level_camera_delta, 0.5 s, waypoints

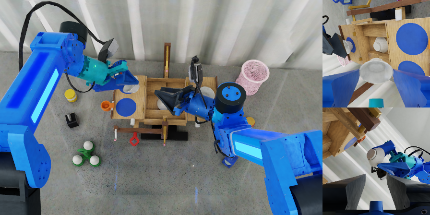R 6 607 330, -89 12 44, -39 -69 -61, 38. L -85 623 363, 72 69 7, -69 70 18, 55. Camera 802, 1 91 42, 100 -1 0

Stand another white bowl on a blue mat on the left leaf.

R520504514425529514501 L488534534536522562459
